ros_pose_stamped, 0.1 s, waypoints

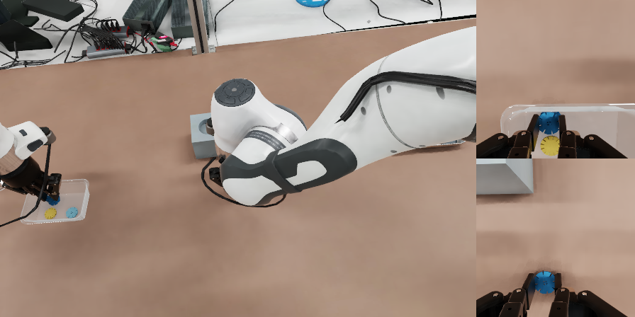R 452 -54 21, 0 2 -100, 1 -100 -2, 28. L 488 426 27, 0 0 -100, -8 -100 0, 27. Camera 57 -42 799, 52 -2 -85, -11 -99 -4
right_pose: {position: {x: 0.4517, y: -0.0536, z: 0.0208}, orientation: {x: -1.000, y: -0.007, z: 0.000, w: 0.012}}
right_gripper: {position: 0.0280}
left_pose: {position: {x: 0.4877, y: 0.4256, z: 0.0269}, orientation: {x: 0.999, y: -0.042, z: 0.001, w: 0.002}}
left_gripper: {position: 0.0269}

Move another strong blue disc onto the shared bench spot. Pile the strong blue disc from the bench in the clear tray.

right_pose: {position: {x: 0.4501, y: -0.0545, z: 0.0179}, orientation: {x: -1.000, y: -0.006, z: 0.001, w: 0.012}}
right_gripper: {position: 0.0283}
left_pose: {position: {x: 0.4876, y: 0.4244, z: 0.0221}, orientation: {x: 0.999, y: -0.043, z: 0.000, w: 0.002}}
left_gripper: {position: 0.0086}
